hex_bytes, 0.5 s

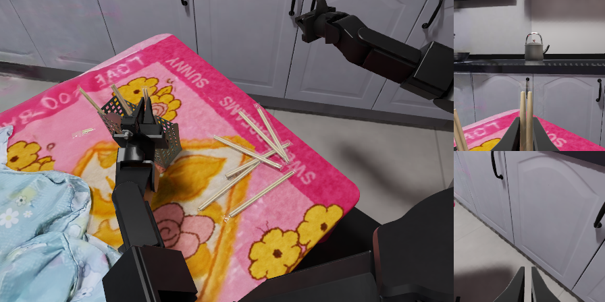R 205 586 862, -50 36 79, 84 0 54, 5. L -171 534 495, 2 -28 96, 100 1 -2, 9. Camera 739, 0 82 57, 100 0 0

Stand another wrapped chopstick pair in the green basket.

800800800800800800F2B7E98087F87F87FE7F2BD1
